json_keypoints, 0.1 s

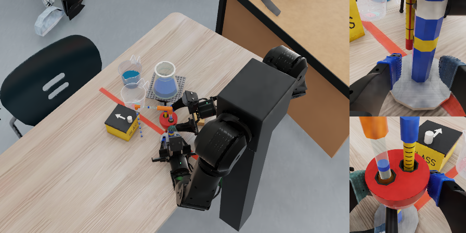R 272 -10 124, 63 70 -34, 74 -67 0, 62. L 255 2 37, 75 -63 -20, -65 -76 0, 41. Camera -186 544 1206, 35 -44 -83, -78 -63 1
{"right": {"points": [196.1, -93.6, 165.4, 241.4, 17.4, 124.2, 302.0, -37.5, 124.1]}, "left": {"points": [165.4, 78.4, 60.2, 235.3, -21.1, 36.8, 275.0, 25.7, 36.8]}}

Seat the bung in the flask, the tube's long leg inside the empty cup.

{"right": {"points": [191.6, -95.9, 159.2, 250.4, 0.1, 112.7, 281.0, -27.7, 112.4]}, "left": {"points": [171.4, 71.6, 59.9, 240.8, -28.3, 36.2, 280.9, 18.7, 35.9]}}
